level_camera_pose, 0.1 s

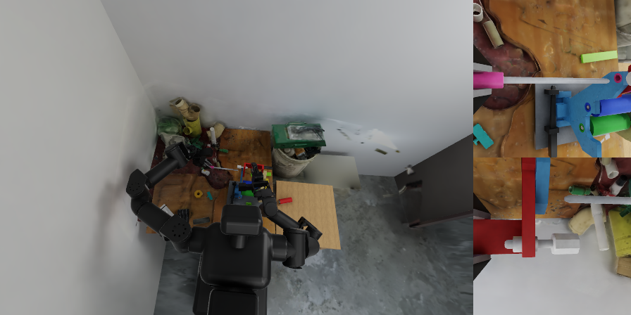R 128 1175 556, -19 31 93, 4 -95 32, 35. L -153 1196 569, 50 86 -7, -13 -1 -99, 17. Camera 1424, 2 88 47, 100 -2 0
R532794389481531593504405532035 L462799392550586493487499401017

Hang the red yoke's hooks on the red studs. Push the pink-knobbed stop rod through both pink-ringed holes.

R532793388481523595503403524018 L462799392550586493487500401001
